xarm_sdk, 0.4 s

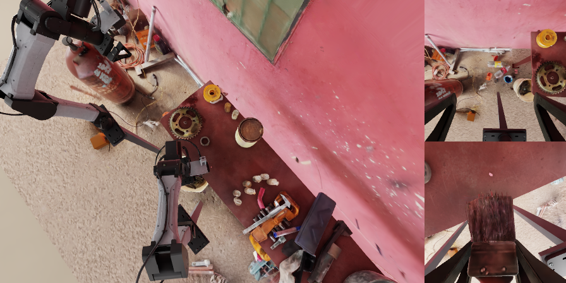R 168 -131 87, 16 -13 -98, -40 -92 6, 47. L 272 356 311, 48 1 -88, 2 -100 0, 98. Camera 225 -215 946, 12 14 -98, 77 -64 0
right.set_servo_cartesian([168.4, -131.4, 86.7, 176.7, -11.4, -22.8])
right.set_gripper_position(409)
left.set_servo_cartesian([271.9, 356.3, 310.9, -179.7, -28.6, 0.9])
left.set_gripper_position(850)

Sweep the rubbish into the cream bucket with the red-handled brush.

right.set_servo_cartesian([222.1, -155.9, 84.1, 177.0, -11.8, -26.1])
right.set_gripper_position(38)
left.set_servo_cartesian([272.0, 356.2, 311.1, -179.7, -28.7, 0.9])
